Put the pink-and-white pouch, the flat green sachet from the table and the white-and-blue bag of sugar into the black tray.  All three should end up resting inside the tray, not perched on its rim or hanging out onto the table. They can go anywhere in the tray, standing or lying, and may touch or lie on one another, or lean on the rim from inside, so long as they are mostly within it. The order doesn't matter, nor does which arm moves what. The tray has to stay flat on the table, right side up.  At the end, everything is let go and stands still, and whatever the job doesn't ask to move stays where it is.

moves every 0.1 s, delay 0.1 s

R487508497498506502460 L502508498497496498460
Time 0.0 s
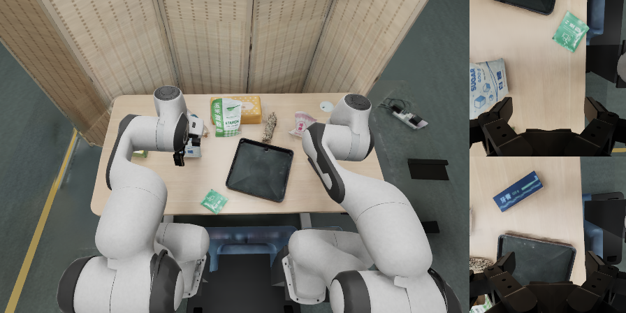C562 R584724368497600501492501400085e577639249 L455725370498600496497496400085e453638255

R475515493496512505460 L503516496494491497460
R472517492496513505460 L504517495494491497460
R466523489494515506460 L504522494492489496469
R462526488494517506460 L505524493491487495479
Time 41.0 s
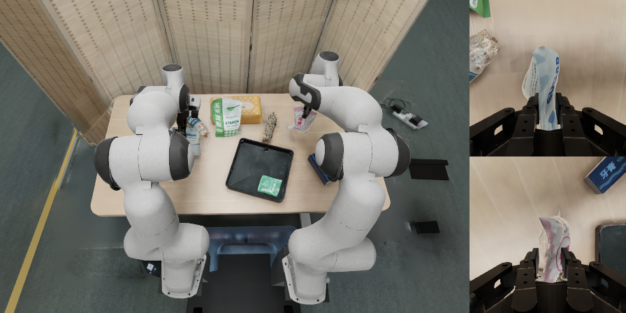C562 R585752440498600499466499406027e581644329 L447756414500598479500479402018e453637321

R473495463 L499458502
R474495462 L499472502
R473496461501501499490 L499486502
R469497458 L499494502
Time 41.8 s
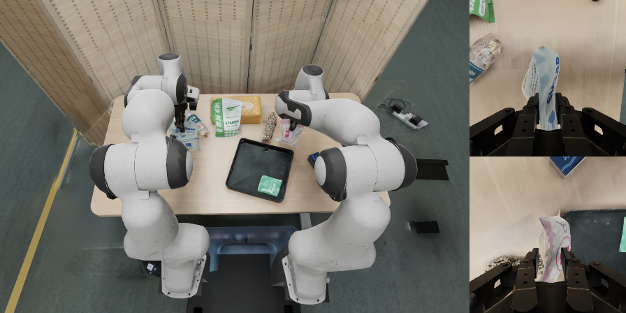C562 R569753423498600499469498405027e577637316 L447744413500598479500479402018e453635316

R476497466 L499500503
R475502465 L499501502
R475508465501501499490 L499502501
R475512464
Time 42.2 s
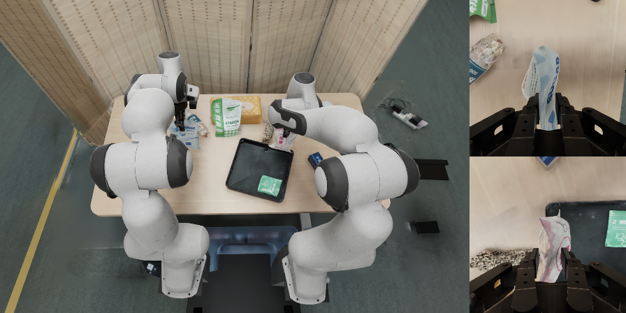C562 R561754414499600499470499405027e576635310 L447743414500598479500479402018e453636316

R479510470
R486513477
R493515484
R497516489
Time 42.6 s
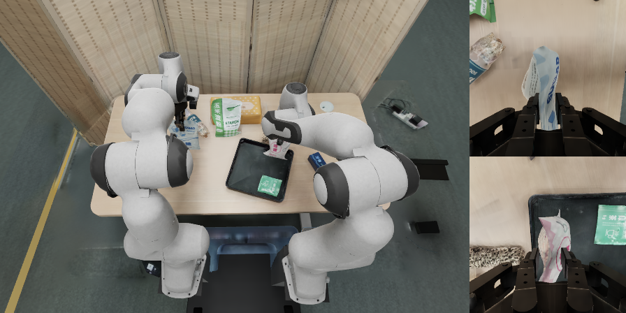C562 R555758407499600499471499404027e574634308 L447744414500598479499479402018e453636317

R497516491
R497515493
R496514495
R496513495
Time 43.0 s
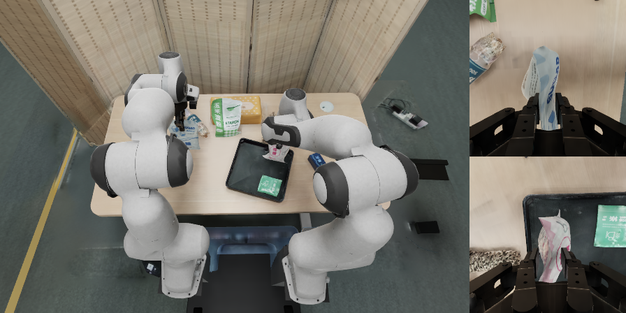C562 R555763405499600500471499404027e574635308 L447744414500598479499479402018e453636317

R496512496
R496511496
R496511496
R496508496
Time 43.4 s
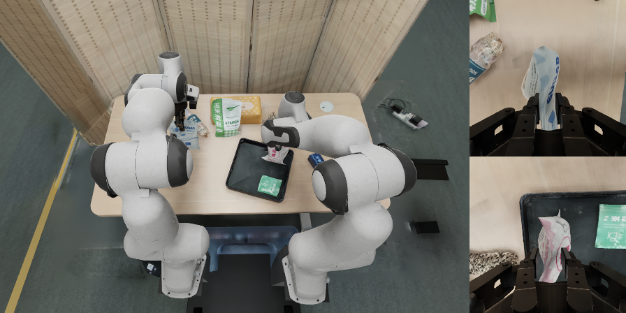C562 R555766405498600500470499405027e574635310 L447744414500598479499479402018e453636317

R497505496
R497502497
R498501497
R498501497
